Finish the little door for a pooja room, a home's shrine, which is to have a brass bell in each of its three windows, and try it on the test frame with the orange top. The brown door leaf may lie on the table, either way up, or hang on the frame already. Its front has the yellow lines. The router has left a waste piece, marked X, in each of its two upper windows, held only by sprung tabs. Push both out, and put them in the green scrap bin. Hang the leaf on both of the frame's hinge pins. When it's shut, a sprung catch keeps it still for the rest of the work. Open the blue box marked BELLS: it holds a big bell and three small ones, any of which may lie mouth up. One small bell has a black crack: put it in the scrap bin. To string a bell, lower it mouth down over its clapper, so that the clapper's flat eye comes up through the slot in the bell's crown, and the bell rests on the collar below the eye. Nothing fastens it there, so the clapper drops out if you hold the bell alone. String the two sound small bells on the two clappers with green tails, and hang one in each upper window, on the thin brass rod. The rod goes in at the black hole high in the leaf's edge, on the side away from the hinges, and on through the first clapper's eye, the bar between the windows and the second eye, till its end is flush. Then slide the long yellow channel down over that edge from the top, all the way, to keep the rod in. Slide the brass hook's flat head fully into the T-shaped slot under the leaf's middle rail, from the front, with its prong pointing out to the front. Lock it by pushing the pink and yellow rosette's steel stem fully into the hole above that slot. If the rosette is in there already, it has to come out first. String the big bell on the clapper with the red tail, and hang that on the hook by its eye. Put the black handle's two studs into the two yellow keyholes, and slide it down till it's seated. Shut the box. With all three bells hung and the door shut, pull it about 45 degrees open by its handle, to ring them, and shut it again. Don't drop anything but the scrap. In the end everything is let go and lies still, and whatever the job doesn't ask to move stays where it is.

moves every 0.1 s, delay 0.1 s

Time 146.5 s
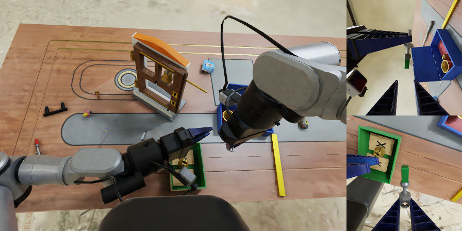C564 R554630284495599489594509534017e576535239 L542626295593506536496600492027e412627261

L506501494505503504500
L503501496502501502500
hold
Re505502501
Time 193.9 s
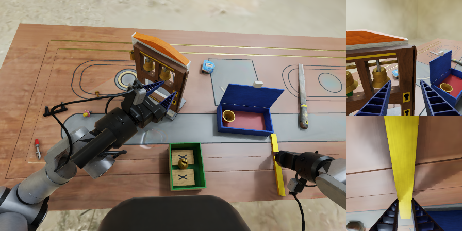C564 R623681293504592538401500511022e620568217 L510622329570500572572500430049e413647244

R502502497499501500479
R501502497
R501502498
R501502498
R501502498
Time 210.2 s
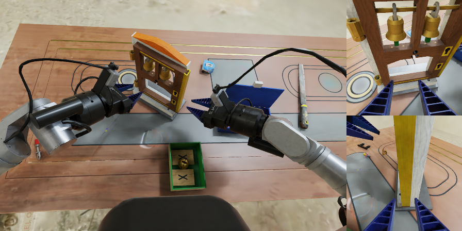C564 R529647329422538550554500584032e620603240 L483640337562540567574495433040e393621246

L469517510490498507495
L469518510490498507495
L469519510490499507500
L469519510490499508500
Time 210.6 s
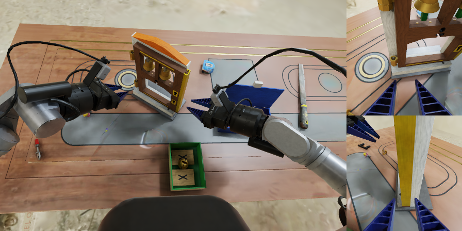C564 R529647329422538550554500584032e620603240 L469648341556558560576494435030e393615248

L468519510490498508500
L469519509489498507500
L471519509489498507500
L471518509490499507492
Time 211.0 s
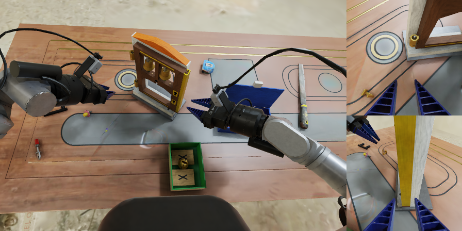C564 R529647329422538550554500584032e620603240 L457655344548571552578493438030e395612252

L471518509490499507492
L473518509491498507495
L484511506494499504500
L486509504495499503500
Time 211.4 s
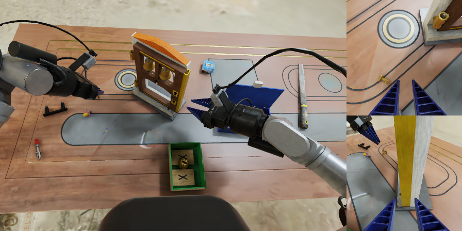C564 R529647329422538550554500584032e620603240 L445662348539582542580493440022e400610258

L486509503495499504500
L487509503495499503500
L490507503496500503500
L492507503497500502500
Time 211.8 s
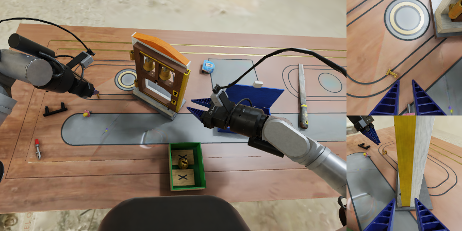C564 R529647329422538550554500584032e620603240 L441665349535586538580493441022e403609261

L494505502497500502500
L494505501497499502500
L495504502
L494505501498500501500
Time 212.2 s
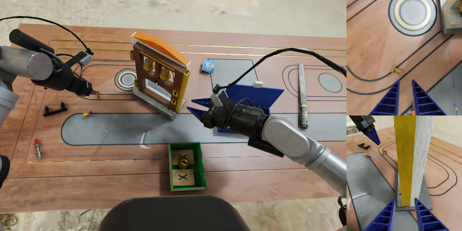C564 R529647329422538550554500584032e620603240 L438667350533588535581493442022e406608263

L494505501497500502500
L498503501
hold
hold
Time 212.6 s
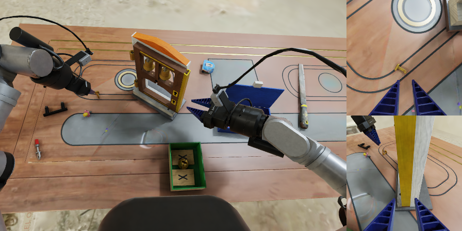C564 R529647329422538550554500584032e620603240 L436668350531589533581493442022e408608265

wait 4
L501507502
L503513503500501499500
L503514503
L502512503500501500500
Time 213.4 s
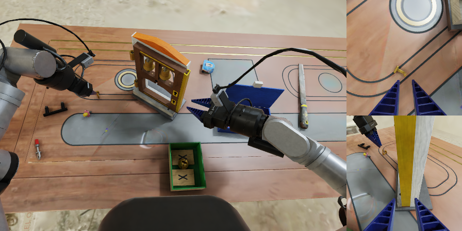C564 R529647329422538550554500584032e620603240 L437672351532589532580493441022e410609266

L502509502
L502507502
L501507502
L501508501
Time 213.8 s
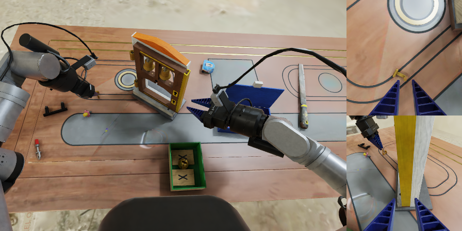C564 R529647329422538550554500584032e620603240 L438675352532589532580493440022e411610266

L500508501
L500506501
L500503501500500499478
L500501501500500499478
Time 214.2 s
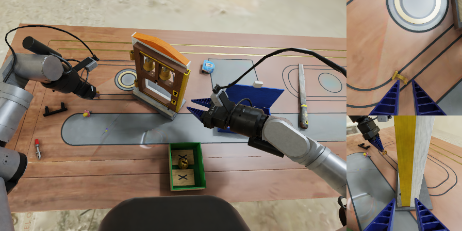C564 R529647329422538550554500584032e620603240 L438677352532589532580493440009e412611267

L500500501500499500491
L500500500500500500494
L501500500501500500494
L500500500501500500494
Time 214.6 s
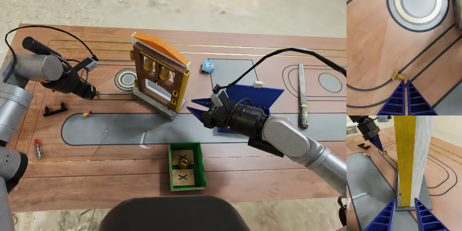C564 R529647329422538550554500584032e620603240 L438677352532589532580493440006e412612267

hold
hold
hold
hold
hold
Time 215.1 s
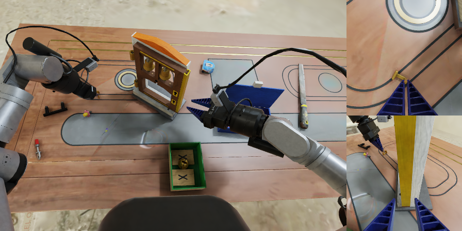C564 R529647329422538550554500584032e620603240 L438677352532589532580493440006e411611266

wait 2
R498500495 L502486500
R497500490501501500500 L503472499502501499494
R496503486500502499500 L511472499508504499494
R495507484 L516482496513506499494
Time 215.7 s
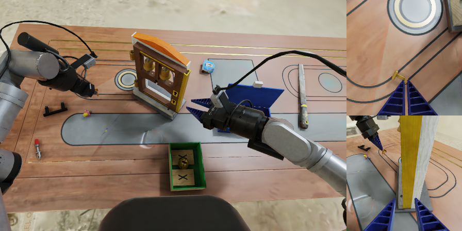C564 R529646327423537552555499583032e621601239 L439671352533588535579495439006e409610265

R494506485499501499500 L521491492515508499494
R495506486 L523491492516509499494
R493505485500501499500 L524491491517510498494
R492505486500503499500 L523491491517509498494
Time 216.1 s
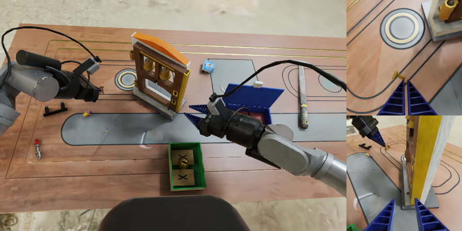C564 R526646322424537554557498582032e621594238 L446666350539578550572508431006e399613256

R491506487500500500506 L522491491517509499494
R494506492500502498506 L515494494509505499494
R494506493500504498500e486466516 L514495494509505499494
R491505494500506497500e484470518 L518491495515507499495
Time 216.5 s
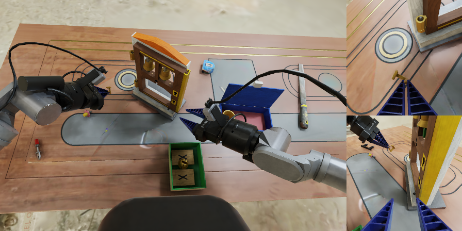C564 R523647318424536554558498582038e619586241 L454663348545566560565521427006e393616248

R491508493500508496500e485478518 L522492491516509499494
R492510496500508495505e486487518 L523491491516509498495
R490512495499507495505 L522490492517508498495e498519484
R487508496499504497505 L522491491517508498495e500520485
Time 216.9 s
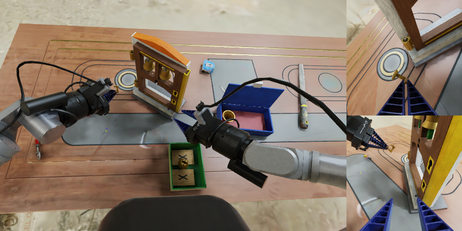C564 R518648317430537561564495576041e614579248 L462659345554550568557539427006e390620242

R487506499500504498500 L523491491516509498495
R489506501501504498500e492510515 L522491492516509498495
R488507500500503498500e493514514 L522492492516508498495
R487504502500504500505 L522493491516508498495
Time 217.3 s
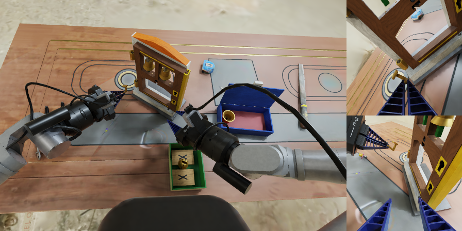C564 R513650318436539566569492572044e608580256 L472654342565528571548557434006e390626237

R486503503501504499505 L523492491516508498495
R487504503500504498500 L521494492516508499495
R486502504501503499500e490514514 L522492492517509499495
R487502504501503499500e491519512 L521493492516508499495
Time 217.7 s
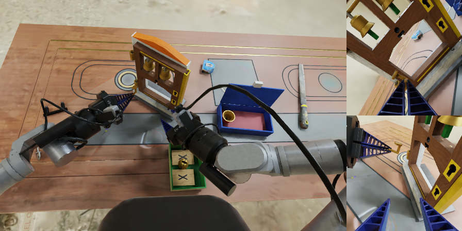C564 R507651319440539570572489568049e603583263 L481650338574508567542572444006e391627238

R489504505500504499500 L521493492516508499495
R487503505501504499500 L521493493515508499495
R489503505501504499500 L517494496513507499495
R493501503 L511497498507504499495
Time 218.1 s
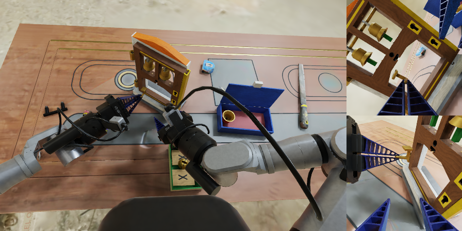C564 R503652321444539573576488564049e599588267 L488647335580495559538582456006e394626242

R498500502e499508501 L509498501504502500495
R500501502e503509499 L510497503505502500495
R501502501 L509497503505502499495
R501502501 L507498503503502500495
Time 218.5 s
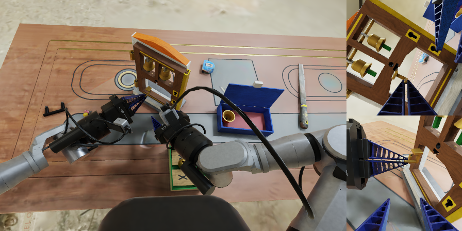C564 R501652321445539574576488563049e597590269 L492646335582490556537585462006e396628245

R501502501 L508498503503502500495
L507497502503502499495
L505500503
L504500505
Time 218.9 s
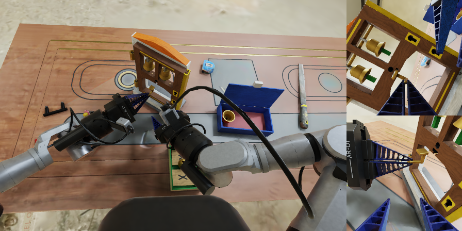C564 R502652322445539574577488563049e597590269 L494645336584487553536586464006e399628248

L504499503
L502499501
hold
hold
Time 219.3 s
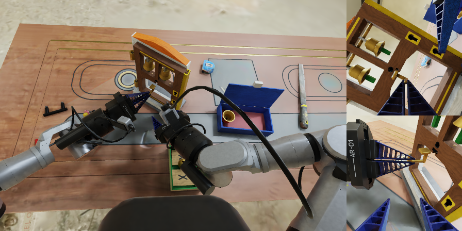C564 R502652322446539574577487563049e597590269 L495645337584487553536586464006e400628249

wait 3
L502500501499500500495
L503501502499499501495
L503501504
L503499505
L503499506
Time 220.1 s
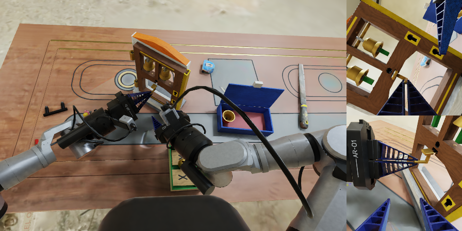C564 R502652322446539574577487563049e597590269 L496645338583488554536586464006e400629249

L502500503
hold
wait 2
L499502501
L499502501
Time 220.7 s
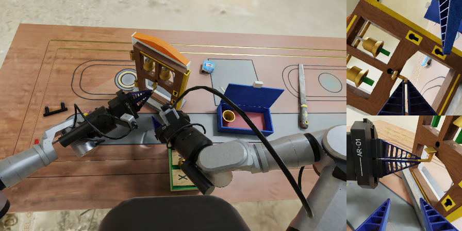C564 R502652322446539574577487563049e597590269 L497645339583488554536586464006e401629250

L502501503
L504499505
L503499504
L501498502
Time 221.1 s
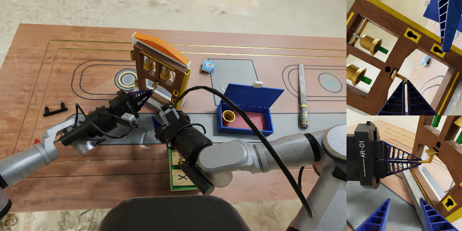C564 R502652322446539574577487563049e597590269 L497646341583488554536586464006e402629251

L500498501
L500498501
L500498501
L500498501
L500498501
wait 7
L499498498
L498498495500499500495
L497498493
